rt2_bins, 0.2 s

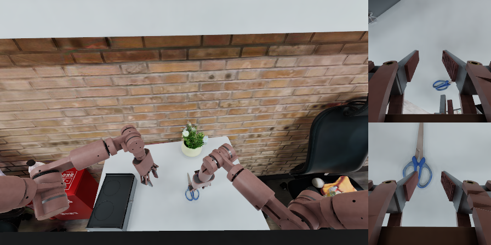R 404 -72 57, 19 4 -98, 29 -96 2, 42. L 433 153 85, -8 -15 -99, 91 -41 -1, 42. Base. Camera 58 1 839, 72 0 -69, -1 -100 0

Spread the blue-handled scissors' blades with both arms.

0 127 126 126 130 128 111 119 128 128 128 128 128 128 122 128 128 128
